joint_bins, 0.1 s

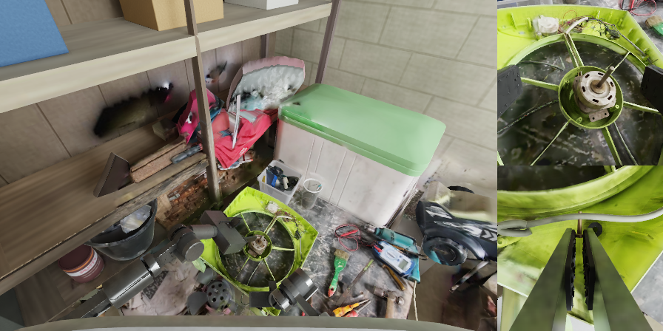R joints 112 -98 -126 -62 -5 69 38, 379 -89 55, 33 0 -94, 1 -100 1, 5. L joints -102 -96 135 -77 -13 40 12, 576 9 213, 46 -62 -64, -80 -60 0, 94. Torso joints 200. Base. Camera 58 2 1023, 74 0 -67, 0 -100 1

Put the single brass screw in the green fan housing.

130 129 126 129 130 128 129 0 128 128 128 128 128 128 128 255 128 128 128 128
